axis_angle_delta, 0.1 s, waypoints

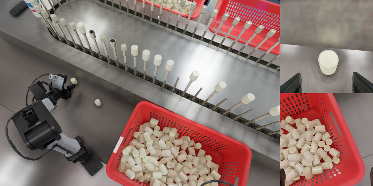R 274 -279 307, 50 1 -87, -1 -100 -2, 98. L 166 583 52, 74 39 -55, 45 -89 -1, 60. Camera 157 14 937, 27 27 -92, 72 -69 0

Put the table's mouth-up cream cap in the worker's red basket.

right position: 0.0 0.0 0.0
left position: 3.3 1.4 -2.7; rotation: -0.87 0.35 0.35 2.1; gripper: 6.0
